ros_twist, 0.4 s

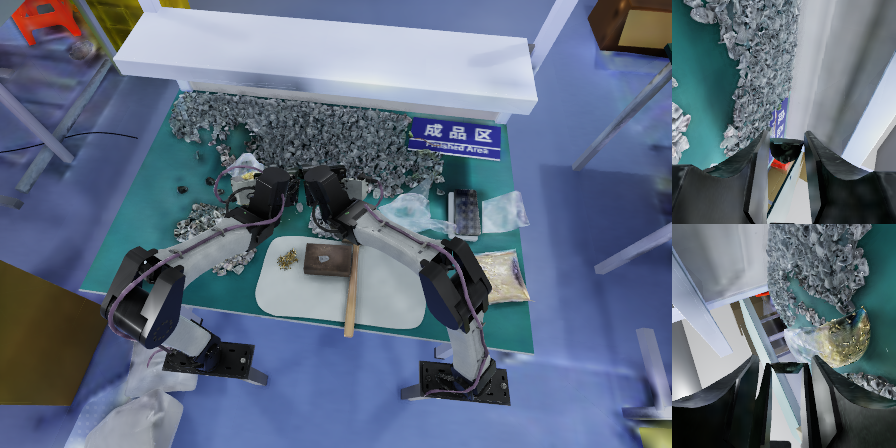R 442 111 178, 86 25 -44, -43 -8 -90, 43. L 438 148 174, 89 6 -45, 45 6 89, 29. Camera -86 0 929, 46 3 -89, 9 -100 1

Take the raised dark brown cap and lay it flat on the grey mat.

right_twist: {linear: {x: -0.003, y: 0.004, z: -0.002}, angular: {x: 0.00, y: 0.01, z: 0.01}}
right_gripper: {position: 0.043}
left_twist: {linear: {x: 0.000, y: 0.000, z: 0.000}, angular: {x: 0.00, y: 0.00, z: 0.00}}
left_gripper: {position: 0.018}
